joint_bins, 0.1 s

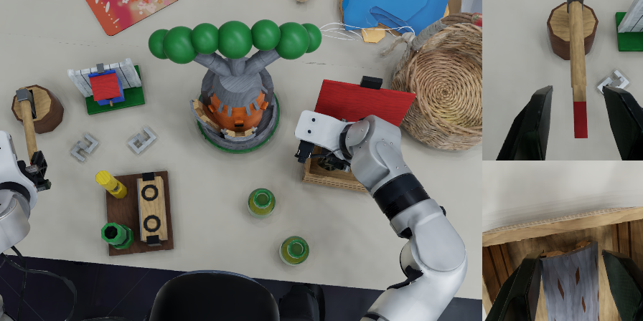R joints -77 -53 69 20 28 39 53, 343 -143 30, 14 27 -95, 96 -29 6, 44. L joints -7 63 39 -14 -102 73 48, 275 334 116, 67 22 -71, 31 -95 0, 37. Camera 96 -14 917, 24 2 -97, 7 -100 0

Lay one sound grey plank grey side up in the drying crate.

127 129 129 130 128 130 129 179 128 128 128 128 128 128 128 119
